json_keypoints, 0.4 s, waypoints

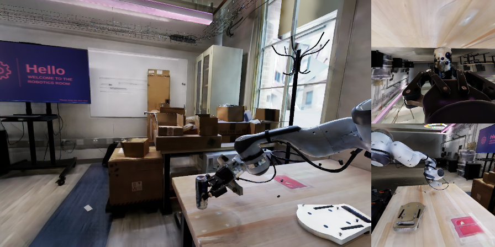R 635 250 89, -15 88 -44, -99 -15 4, 53. Camera 53 513 495, 95 -29 -14, -29 -96 3
{"arm": {"points": [652.8, 143.4, 142.4, 670.6, 255.0, 88.1, 598.8, 244.1, 90.7]}}

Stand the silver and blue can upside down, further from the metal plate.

{"arm": {"points": [655.5, 149.1, 118.9, 651.9, 260.8, 72.0, 619.3, 254.9, 72.2]}}
